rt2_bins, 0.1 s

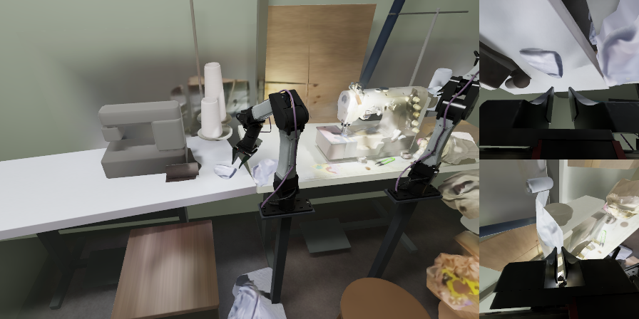R 268 -483 325, 76 -1 -65, -65 -1 -76, 9. L 243 432 67, 5 33 -94, -59 -75 -29, 32. Camera -737 562 767, 82 -12 -57, -15 -99 -1

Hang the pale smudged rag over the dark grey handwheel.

0 128 127 128 129 128 128 255 128 128 128 128 128 128 159
